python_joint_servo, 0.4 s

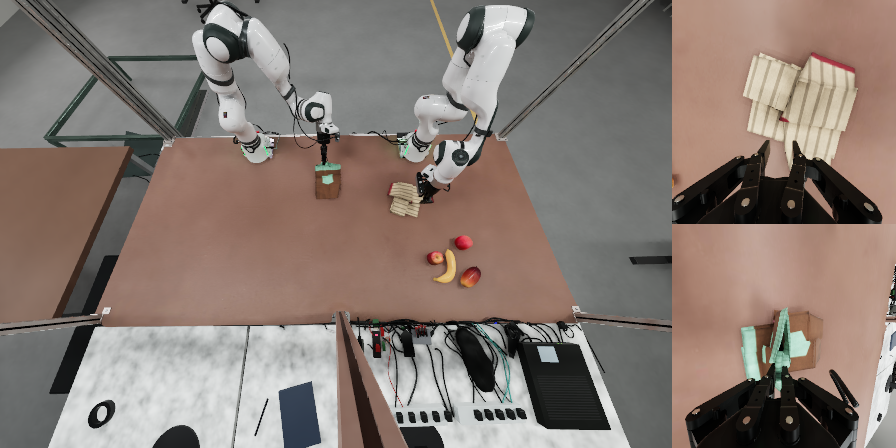R joints 95 9 -9 -142 -50 138 38, 119 -77 87, 53 -2 -85, 85 2 52, 12. L joints -8 -7 1 -161 2 154 84, 371 484 81, -1 0 -100, -100 4 1, 39. Camera 877 -12 1040, -35 1 -94, 1 100 0
right.servo_j([1.657, 0.150, -0.157, -2.474, -0.871, 2.416, 0.667])
right.gripper.move(0.012)
left.servo_j([-0.133, -0.128, 0.013, -2.804, 0.029, 2.682, 1.469])
left.gripper.move(0.039)

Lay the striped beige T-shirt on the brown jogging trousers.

right.servo_j([1.780, 0.234, -0.121, -2.431, -1.055, 2.254, 0.978])
right.gripper.move(0.000)
left.gripper.move(0.038)
